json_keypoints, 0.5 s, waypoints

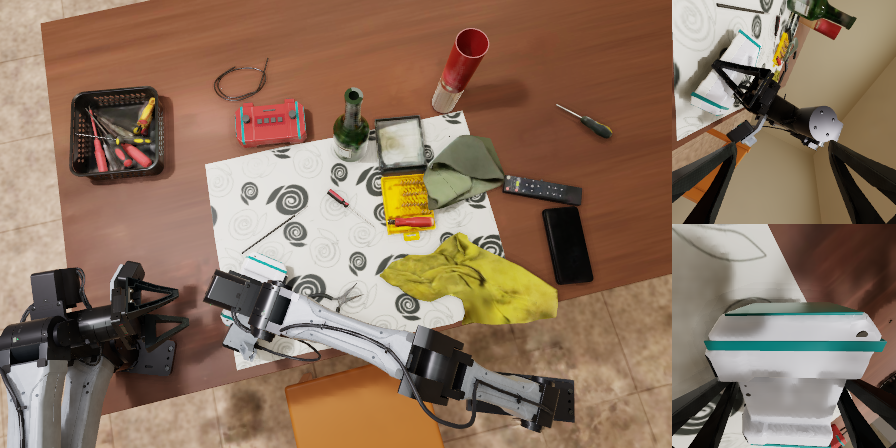R 135 151 32, 9 30 -95, 25 92 31, 97. L 97 256 175, 30 -93 -21, 46 -5 89, 97. Camera 102 -18 946, 22 2 -98, 10 -99 0
{"right": {"points": [123.9, 115.4, 146.3, 119.8, 97.8, 14.0, 149.4, 205.1, 50.8]}, "left": {"points": [60.9, 367.8, 199.3, 124.1, 253.4, 226.7, 70.4, 258.9, 122.6]}}

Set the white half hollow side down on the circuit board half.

{"right": {"points": [122.9, 113.2, 156.6, 119.2, 96.6, 24.0, 148.9, 204.4, 62.3]}, "left": {"points": [60.9, 367.9, 199.1, 124.3, 253.5, 227.2, 70.3, 258.8, 122.2]}}
